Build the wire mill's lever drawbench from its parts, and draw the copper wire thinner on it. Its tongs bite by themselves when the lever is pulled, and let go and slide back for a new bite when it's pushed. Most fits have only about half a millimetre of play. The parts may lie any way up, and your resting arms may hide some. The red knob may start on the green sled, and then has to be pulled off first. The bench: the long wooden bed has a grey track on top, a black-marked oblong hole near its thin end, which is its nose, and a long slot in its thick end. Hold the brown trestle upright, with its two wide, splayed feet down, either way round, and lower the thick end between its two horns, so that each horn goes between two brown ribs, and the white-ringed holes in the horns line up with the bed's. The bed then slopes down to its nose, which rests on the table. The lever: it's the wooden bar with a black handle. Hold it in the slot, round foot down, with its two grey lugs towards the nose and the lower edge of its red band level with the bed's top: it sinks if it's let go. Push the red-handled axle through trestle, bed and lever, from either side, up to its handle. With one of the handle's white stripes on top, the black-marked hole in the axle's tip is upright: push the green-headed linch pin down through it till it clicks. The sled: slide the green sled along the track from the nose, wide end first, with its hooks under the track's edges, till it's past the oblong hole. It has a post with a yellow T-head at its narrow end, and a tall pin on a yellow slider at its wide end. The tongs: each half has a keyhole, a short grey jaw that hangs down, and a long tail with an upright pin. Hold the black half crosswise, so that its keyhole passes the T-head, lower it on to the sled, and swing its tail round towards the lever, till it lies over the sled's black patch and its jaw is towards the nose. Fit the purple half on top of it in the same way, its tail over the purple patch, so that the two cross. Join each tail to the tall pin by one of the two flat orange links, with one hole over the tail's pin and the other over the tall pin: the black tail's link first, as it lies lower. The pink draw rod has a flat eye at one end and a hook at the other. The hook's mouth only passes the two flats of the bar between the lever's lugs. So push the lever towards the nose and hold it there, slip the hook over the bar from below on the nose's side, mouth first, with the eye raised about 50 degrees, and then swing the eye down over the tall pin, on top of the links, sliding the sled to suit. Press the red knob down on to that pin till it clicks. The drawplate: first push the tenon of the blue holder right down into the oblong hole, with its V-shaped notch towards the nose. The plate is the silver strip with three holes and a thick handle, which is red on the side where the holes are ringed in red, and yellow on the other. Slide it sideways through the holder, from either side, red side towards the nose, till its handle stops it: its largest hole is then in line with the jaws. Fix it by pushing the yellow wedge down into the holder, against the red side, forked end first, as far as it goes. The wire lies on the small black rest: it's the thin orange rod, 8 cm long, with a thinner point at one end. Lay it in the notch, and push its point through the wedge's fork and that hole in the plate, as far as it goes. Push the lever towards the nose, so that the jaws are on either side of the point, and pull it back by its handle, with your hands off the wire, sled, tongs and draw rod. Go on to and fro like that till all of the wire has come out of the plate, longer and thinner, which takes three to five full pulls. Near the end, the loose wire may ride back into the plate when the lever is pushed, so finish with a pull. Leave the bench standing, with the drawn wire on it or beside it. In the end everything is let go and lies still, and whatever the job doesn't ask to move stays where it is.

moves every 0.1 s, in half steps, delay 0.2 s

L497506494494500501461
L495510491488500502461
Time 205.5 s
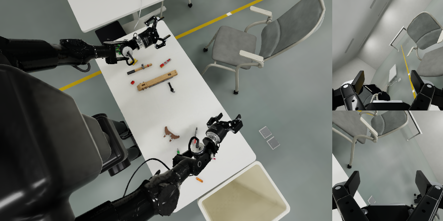C576 R580658288568527568558424472088e493606216 L504645405584493553463420548087e406619342

L483522478480498501472
L475534467474498502491
L469546456472500502500
L465548455474498502500
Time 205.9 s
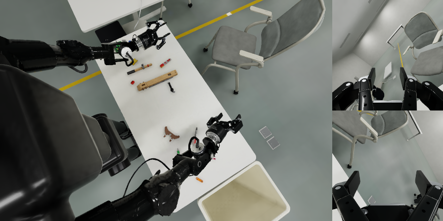C576 R580658288568527568558424472088e493606216 L503647402584498554463424554050e402620342

L467546456478498503500
L469546454480500503500
L467546452480500501500
L467548454480498503500
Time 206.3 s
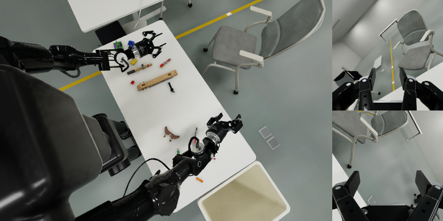C576 R580658288568527568558424472088e493606216 L497657393584510554464435567049e392624337

L469548454480498503500
L468548450480498501500
L469548452480498501500
L471548452480498503500
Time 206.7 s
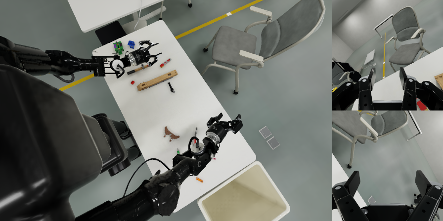C576 R580658288568527568558424472088e493606216 L492664385583517553464444574049e387626334

L472548450480498503500
L472548452480500501500
L472550452478500501500
L472552452478498501500
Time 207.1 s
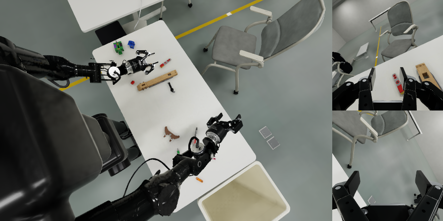C576 R580658288568527568558424472088e493606216 L485675374582526551464455582049e382628328

L474550451480498501500
L475552453478498501500
L475554453476498502500
L479550457478498501500
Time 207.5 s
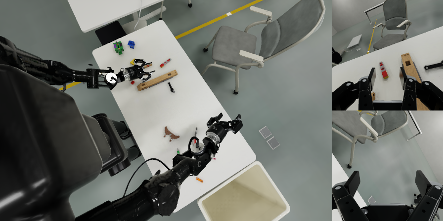C576 R580658288568527568558424472088e493606216 L481683366582533548463466587049e379629324

L486546462478496501500
L491540469478496501500
L494532475482498501500e505500503
L493526483486498500500e505498507
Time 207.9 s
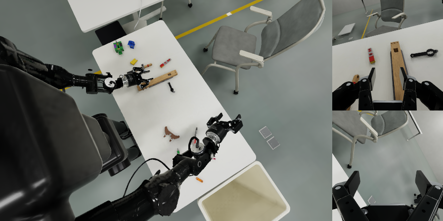C576 R580658288568527568558424472088e493606216 L477695358580542542462482591049e378630319

L497512494494500501500
L502510498492500501500
L505514495490498500500
L506514497490498500500
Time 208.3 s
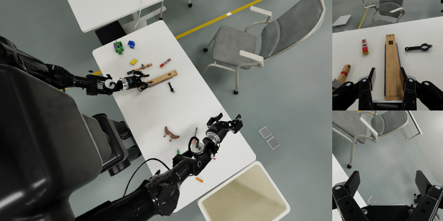C576 R580658288568527568558424472088e493606216 L475699354580546539461490591049e379630320

L505512493490498500500
L506512497490498500500
L505514495490498500500e510498515
L504510497494500501500e509496517
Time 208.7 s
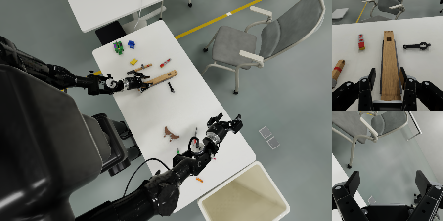C576 R580658288568527568558424472088e493606216 L476702353579549537460496591049e380630319

L503502504
L501500504
hold
hold
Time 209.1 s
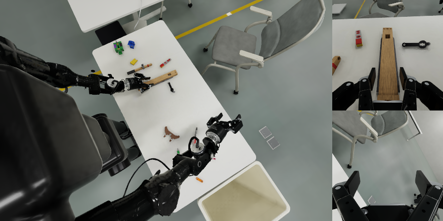C576 R580658288568527568558424472088e493606216 L476704353579551535459500591049e382630321

L507500503500500498500
L511502504
L515502504
L515502504
L515502506
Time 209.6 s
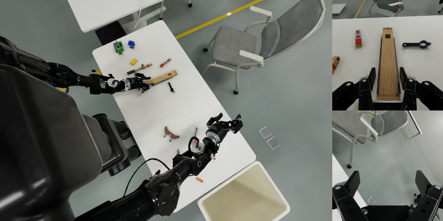C576 R580658288568527568558424472088e493606216 L477705353579550535460500591049e383630322

L515504506
L515504506
L515504506e520498513
L515504506e520498515
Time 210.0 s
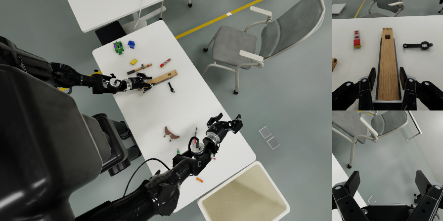C576 R580658288568527568558424472088e493606216 L480706354579550535460500591049e386631322

L513502508
L509504509
L509506503
L506502501
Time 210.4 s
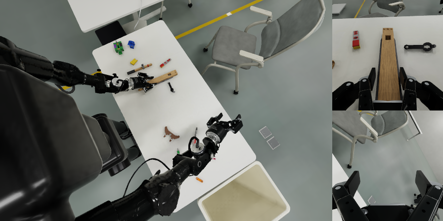C576 R580658288568527568558424472088e493606216 L482707355579550535459500591049e390631324

L504498499
hold
hold
L502498500498498500473
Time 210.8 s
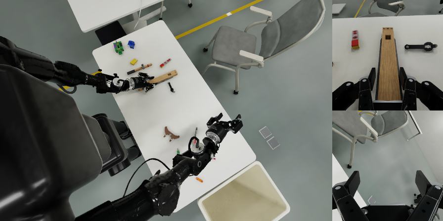C576 R580658288568527568558424472088e493606216 L482708356579550535460500591049e391631323

L502498500500498500473
L500500500500500500483
L498502500500500500488
L498502500500500500488
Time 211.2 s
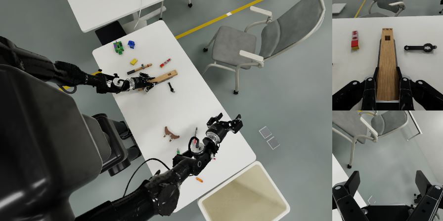C576 R580658288568527568558424472088e493606216 L483708356579550535459501591035e391631323

L498502500500500502488
hold
hold
hold
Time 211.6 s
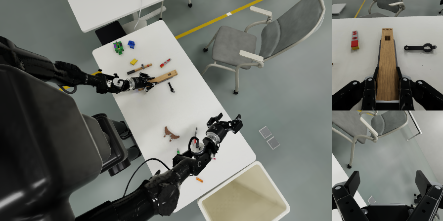C576 R580658288568527568558424472088e493606216 L483708356579550535459501591035e391631323

hold
R496500501496494499460 L498482500
R492500501494490499460 L498464500
R488500498490484498460 L507442491495504495490
